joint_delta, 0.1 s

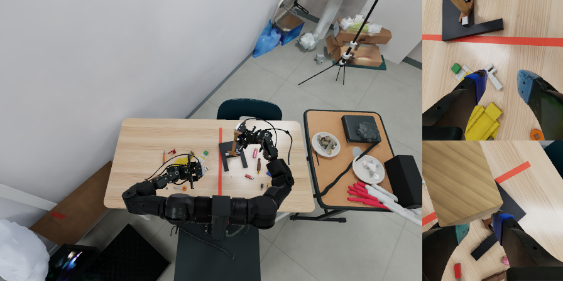R joints 56 32 -46 65 56 41 -55, 421 -86 227, 34 57 -75, 87 -49 3, 21. L joints -28 -69 60 111 -24 -25 12, 252 95 173, 35 -63 -70, -93 -16 -32, 30. Camera -160 24 1328, 46 2 -89, 4 -100 0

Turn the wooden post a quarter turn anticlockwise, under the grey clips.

R647537216436589536672479 L500500500500500500500501
